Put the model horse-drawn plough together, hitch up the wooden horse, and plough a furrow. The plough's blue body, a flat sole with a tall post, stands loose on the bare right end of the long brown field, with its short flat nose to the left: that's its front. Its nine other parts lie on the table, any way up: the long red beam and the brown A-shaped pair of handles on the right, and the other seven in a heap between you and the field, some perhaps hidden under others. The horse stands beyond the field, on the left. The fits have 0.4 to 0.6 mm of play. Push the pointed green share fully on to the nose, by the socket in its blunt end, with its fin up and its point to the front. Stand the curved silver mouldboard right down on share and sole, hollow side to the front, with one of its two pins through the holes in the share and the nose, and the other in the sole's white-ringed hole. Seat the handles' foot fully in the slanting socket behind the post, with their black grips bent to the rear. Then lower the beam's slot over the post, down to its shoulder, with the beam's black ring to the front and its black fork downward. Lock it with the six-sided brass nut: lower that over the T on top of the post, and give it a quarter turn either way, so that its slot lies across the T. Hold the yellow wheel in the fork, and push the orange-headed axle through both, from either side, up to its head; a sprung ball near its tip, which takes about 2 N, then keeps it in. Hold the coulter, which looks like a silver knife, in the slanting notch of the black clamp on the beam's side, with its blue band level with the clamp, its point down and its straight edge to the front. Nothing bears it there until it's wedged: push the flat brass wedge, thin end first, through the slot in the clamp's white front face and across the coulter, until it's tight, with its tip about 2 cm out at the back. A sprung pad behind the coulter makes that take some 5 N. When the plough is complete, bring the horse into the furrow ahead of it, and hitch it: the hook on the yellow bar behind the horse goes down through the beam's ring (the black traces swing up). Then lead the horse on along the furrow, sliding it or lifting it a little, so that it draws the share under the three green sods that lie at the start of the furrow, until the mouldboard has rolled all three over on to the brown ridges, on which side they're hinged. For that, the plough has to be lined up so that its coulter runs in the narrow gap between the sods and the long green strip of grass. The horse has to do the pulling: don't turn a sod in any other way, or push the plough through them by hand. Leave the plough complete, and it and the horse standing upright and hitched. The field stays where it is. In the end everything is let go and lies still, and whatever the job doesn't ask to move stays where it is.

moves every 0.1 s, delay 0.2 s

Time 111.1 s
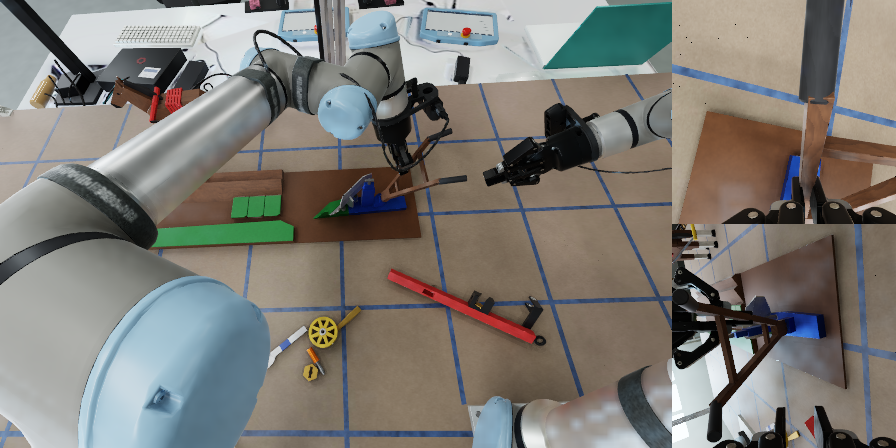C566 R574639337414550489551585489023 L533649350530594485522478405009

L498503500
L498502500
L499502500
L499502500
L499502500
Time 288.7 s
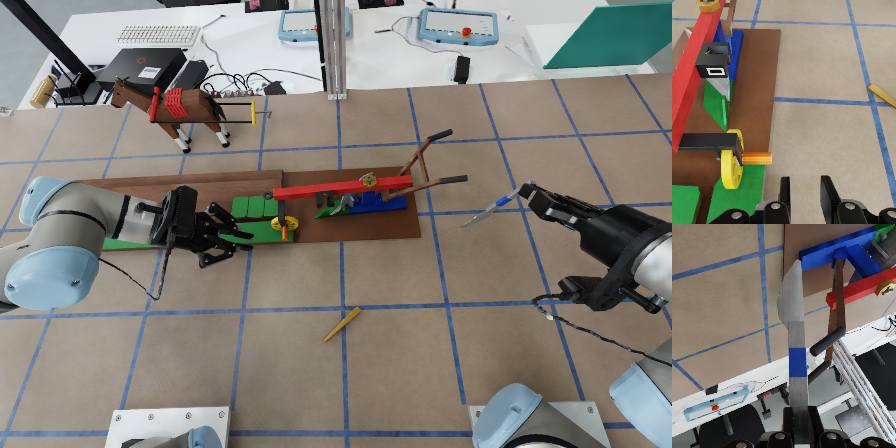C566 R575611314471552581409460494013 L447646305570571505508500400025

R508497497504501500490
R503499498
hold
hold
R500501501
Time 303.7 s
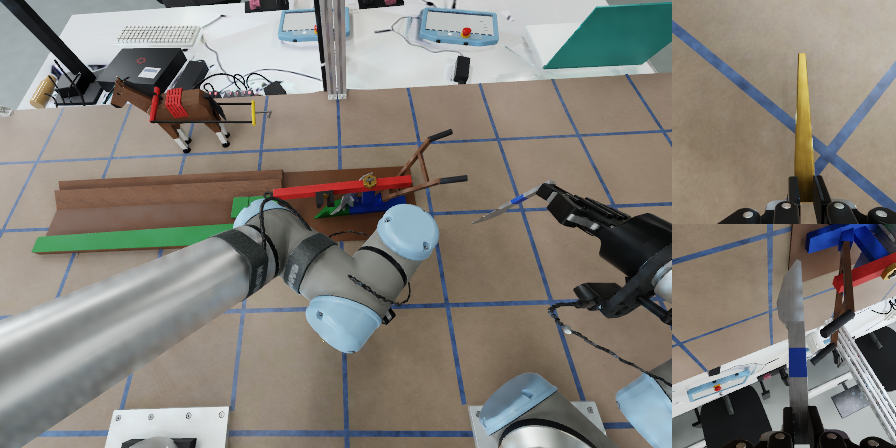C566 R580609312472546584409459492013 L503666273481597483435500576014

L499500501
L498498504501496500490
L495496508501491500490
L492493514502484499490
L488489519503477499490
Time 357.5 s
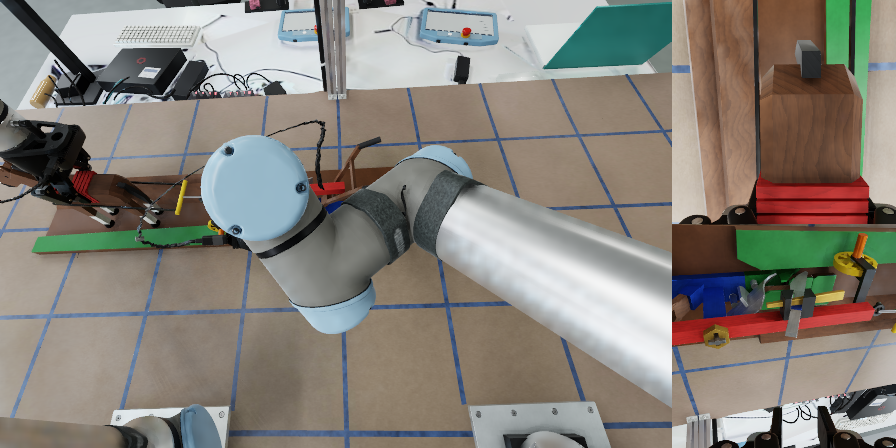C566 R459610326472576559404475486027 L352639336494600500501500400059

L481499500
L481499500
L481499501501500502490
L481499501
L483499501
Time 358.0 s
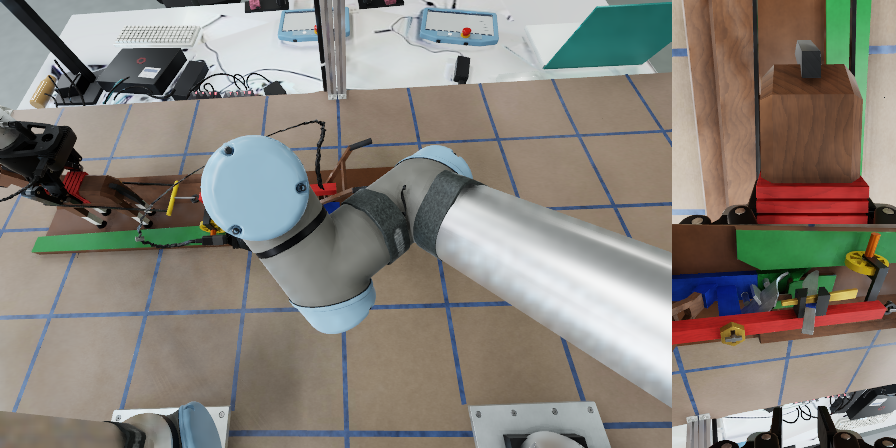C566 R459610326472576559404475486027 L347639335493600500501500400059

L483499501
L483499500
L483499500
L482499500
L482499500
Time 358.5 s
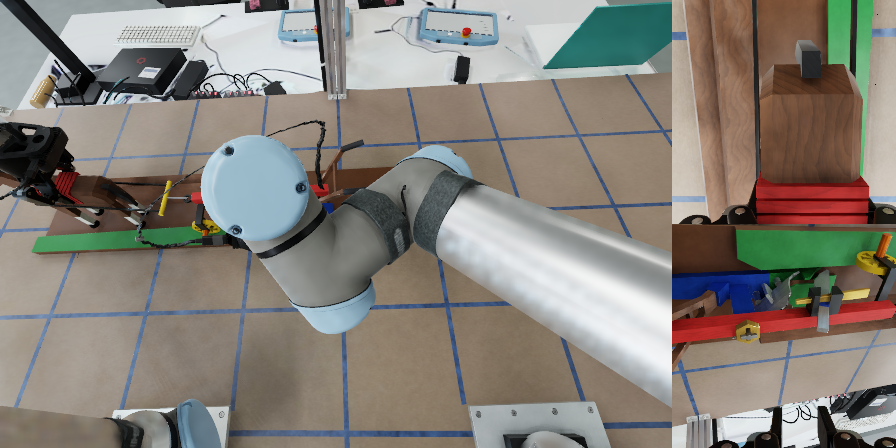C566 R459610326472576559404475486027 L342639335492600500501500400059

L482499501
L482499501
L482499500
L482500500
L482500500
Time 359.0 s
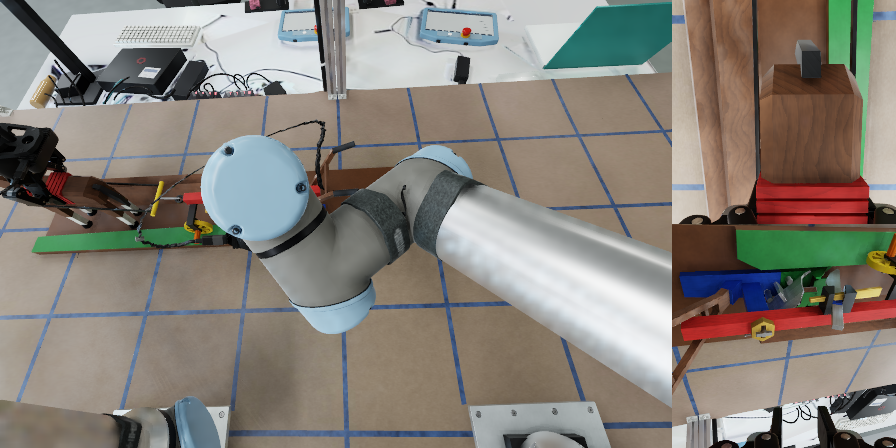C566 R459610326472576559404475486027 L337639335492600500501500400059

L482499500
L484499500
L484499500
L484499500
L483499500
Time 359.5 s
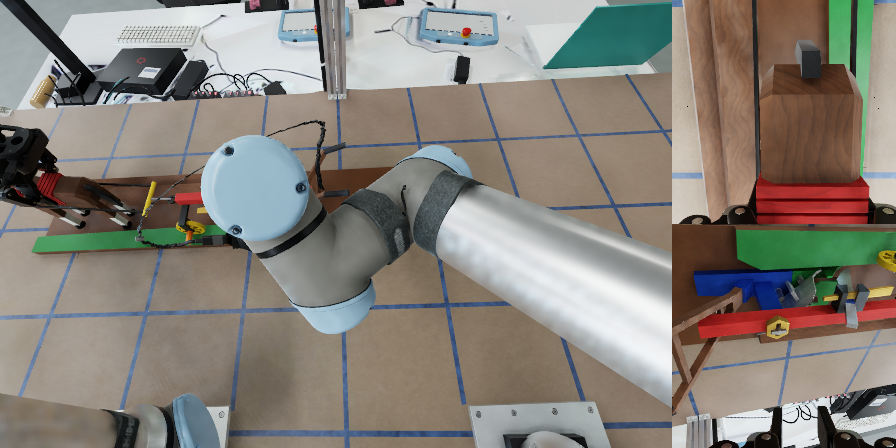C566 R459610326472576559404475486027 L332639335492600500501500400059

L483499500
L482499501
L482499501
L482499501
L482499500
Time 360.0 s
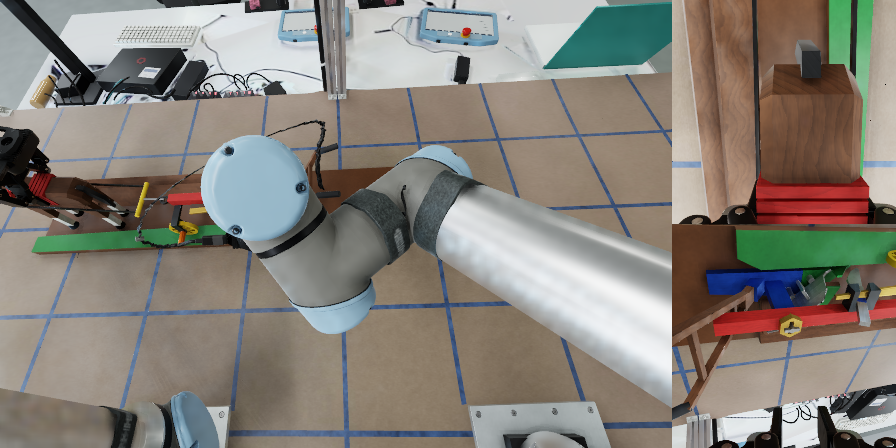C566 R459610326472576559404475486027 L328639335492600500501500400059

L482500500
L482500500
L482500500
L484499500
L484499500
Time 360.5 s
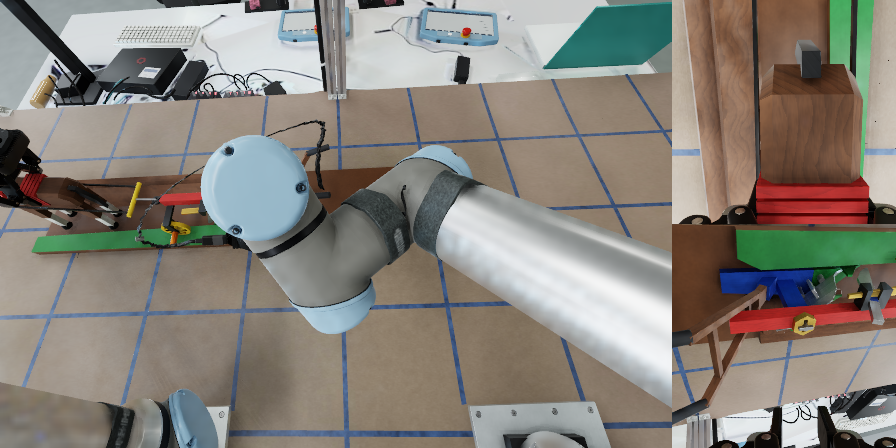C566 R459610326472576559404475486027 L323639335492600500501500400059

L484499500
L483499500
L483499500
L484499500
L485499500
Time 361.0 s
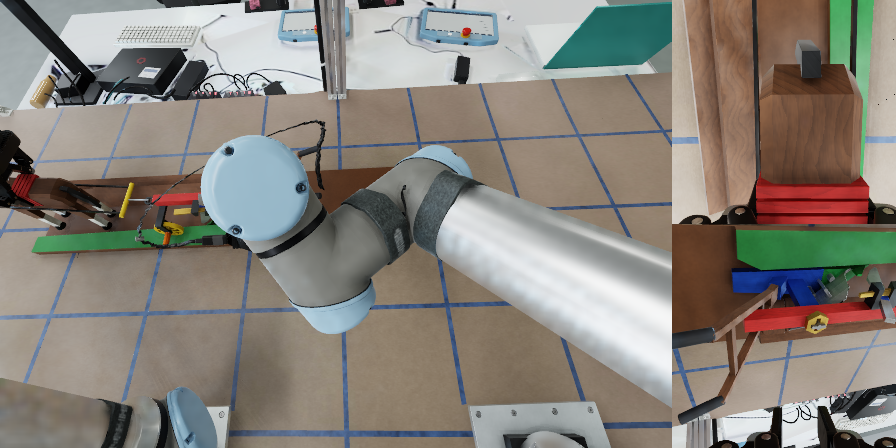C566 R459610326472576559404475486027 L318639335492600500501500400059

L486499500
L487499500
L488499501
L489499501
L491499501
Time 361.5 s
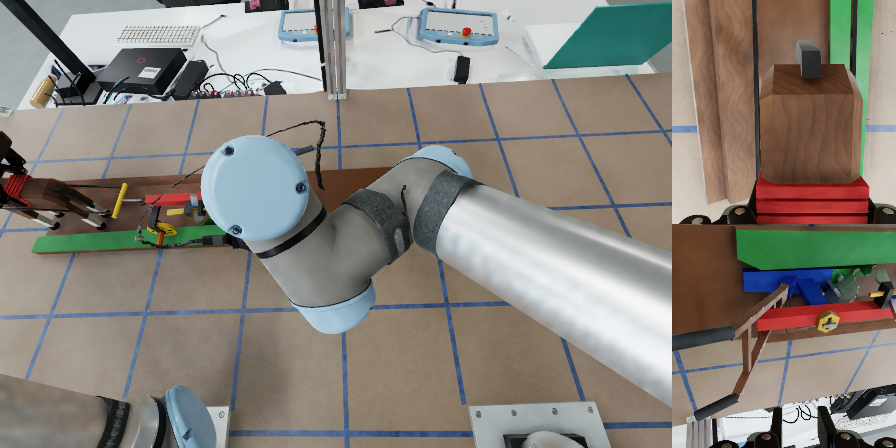C566 R459610326472576559404475486027 L314639334492600500501500400059

L491499500
L492500500
L493500500
L493500500
L494499501
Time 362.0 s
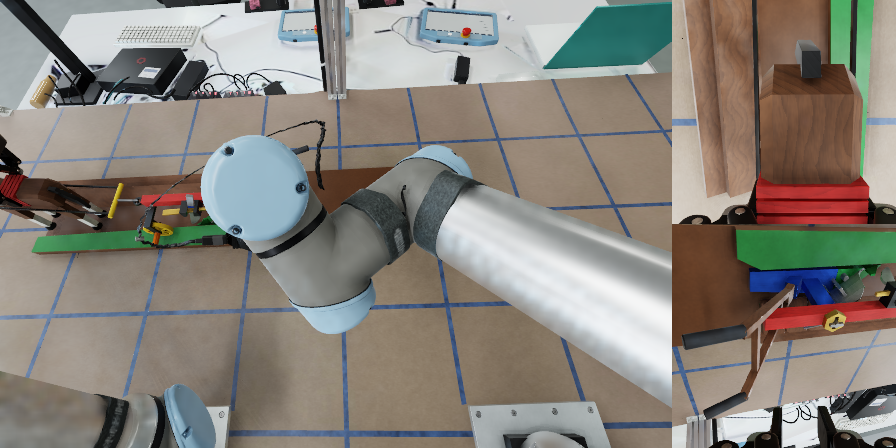C566 R459610326472576559404475486027 L312639334492600500501500400059

L494499501
L494499501
L494499500
L494499500
L494499500
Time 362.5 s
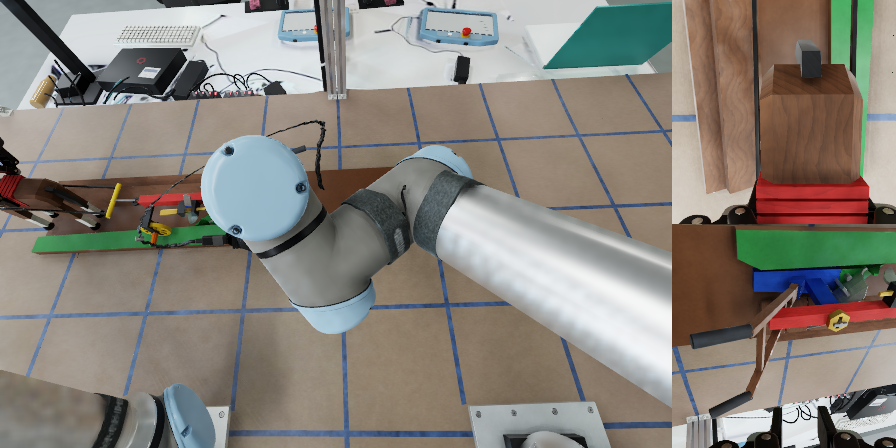C566 R459610326472576559404475486027 L310639334492600500501500400059

L495499500
L495499501
L495499501
L495499501
L496499501
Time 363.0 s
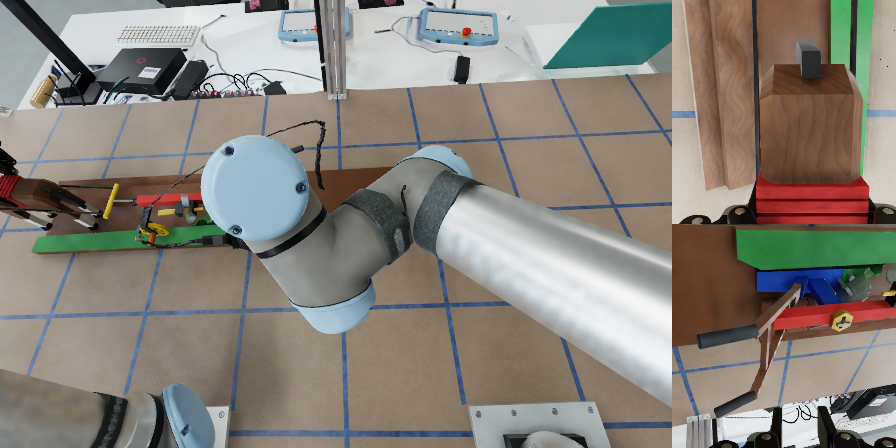C566 R459610326472576559404475486027 L309639334492600500501500400059

L497499500
L497500500
L498500500
hold
hold
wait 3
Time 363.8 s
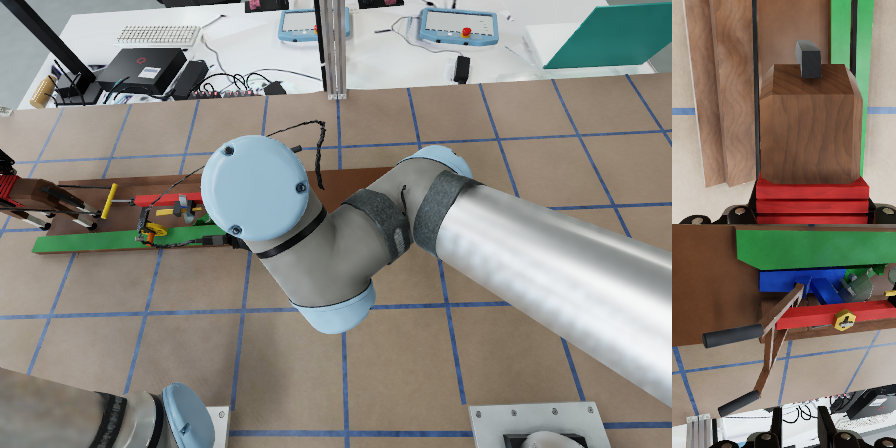C566 R459610326472576559404475486027 L308639334492600500501501400059

hold
L500501500499499499490
L499502500499500498490
L499503500499500497490
L499504500500500496490
L499504500500500496490
L499504500500500496490
L499504500500500496490
L499504500500500496490
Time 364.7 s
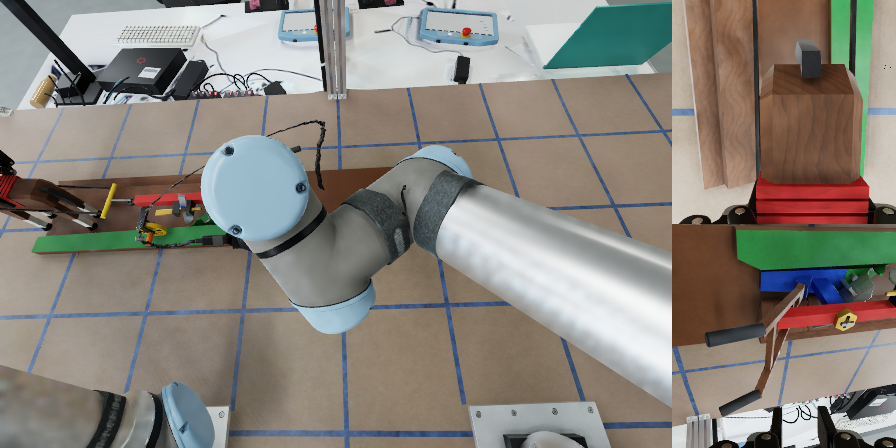C566 R459610326472576559404475486027 L307640334494600500501500400059

L499504500500500496490
L499503500500500497490
L500503500
L500503500
L500504500
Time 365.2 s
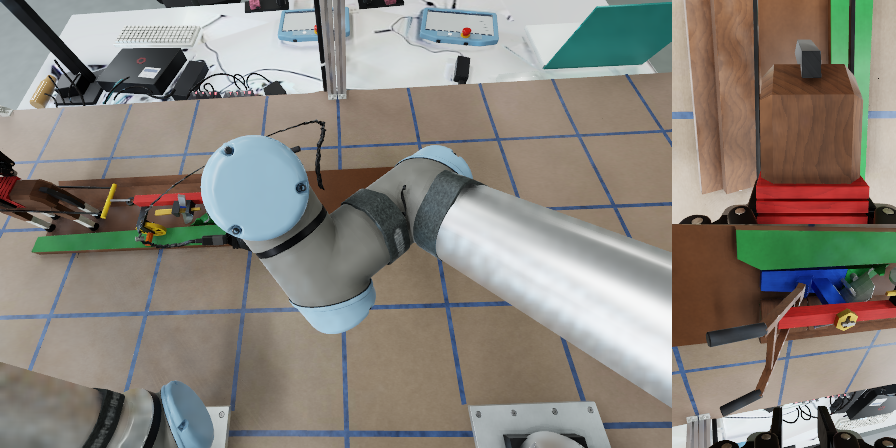C566 R459610326472576559404475486027 L307641335498600500502500400059

L501504500
L501503500
L501503500
L501502499
L501502499
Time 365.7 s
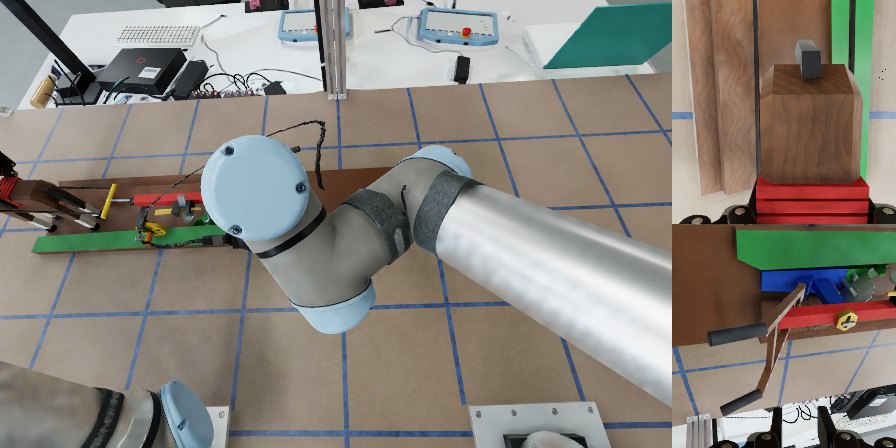C566 R459610326472576559404475486027 L306641335498600500502500400059

L501502499
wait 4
L501500500500500499526
L501500500500500499526
L501500500500500499526
L501500500500500500526
L500500500500500500522
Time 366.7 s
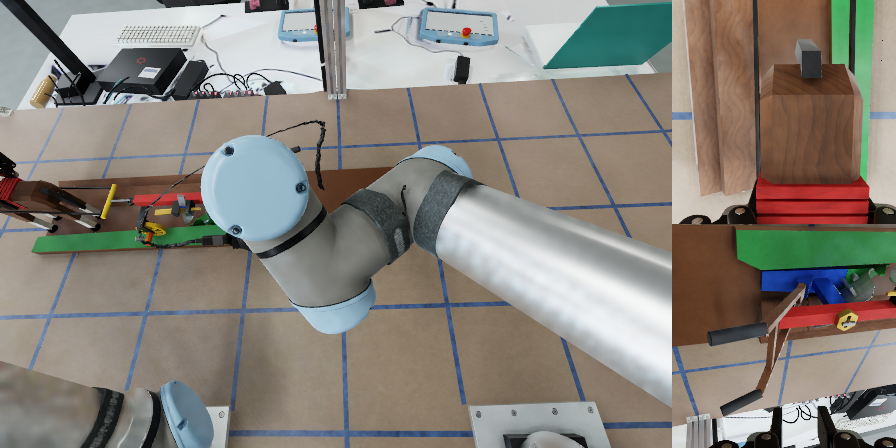C566 R459610326472576559404475486027 L307642334499600500502500400060

L500500500500500500507
hold
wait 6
L503479500
L506458501
L508437501
